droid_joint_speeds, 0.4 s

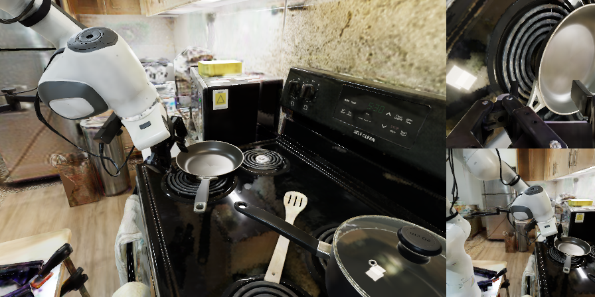R joints 14 -17 10 -156 53 165 24, 457 174 170, 39 34 -86, 63 58 52, 61. Camera 353 -383 477, 34 83 -44, 93 -38 0

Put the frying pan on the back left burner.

[0.04, 0.03, -0.02, 0.01, 0.08, 0.04, -0.05, 0.31]
